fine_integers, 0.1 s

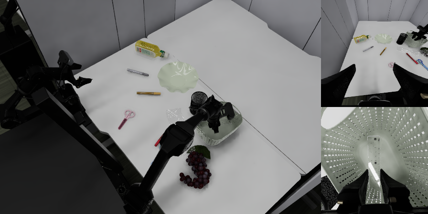R 519 -163 60, 27 6 -96, -42 -89 -18, 29. L 96 309 257, 85 -2 -53, 0 -100 3, 100. Camera -105 -611 1259, 32 46 -83, 82 -57 0
51875,-16345,5983,-29143,6866,-3714,2890,9622,30873,25700,27251,129,15132,9980

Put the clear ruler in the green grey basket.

51962,-16892,4591,-29186,7091,-3733,0,9624,30869,25706,27248,128,15133,9980
